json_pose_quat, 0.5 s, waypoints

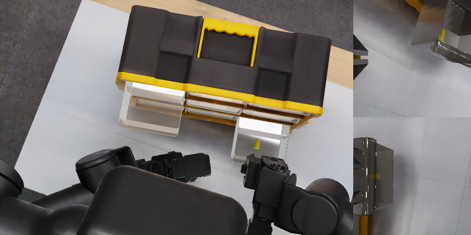R 250 -148 143, 34 5 -94, -16 99 -1, 21. L 187 -16 63, 25 -50 -83, -90 -44 0, 5. Camera 110 -4 1248, 15 5 -99, 33 -94 0
{"right": {"position": [0.250, -0.148, 0.143], "rotation": [0.174, -0.080, 0.981, 0.011], "gripper": 0.021}, "left": {"position": [0.187, -0.016, 0.063], "rotation": [0.153, 0.813, -0.504, 0.246], "gripper": 0.005}}

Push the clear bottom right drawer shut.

{"right": {"position": [0.218, -0.153, 0.125], "rotation": [0.218, -0.077, 0.973, 0.017], "gripper": 0.022}, "left": {"position": [0.180, 0.018, 0.082], "rotation": [0.136, 0.778, -0.563, 0.243], "gripper": 0.004}}
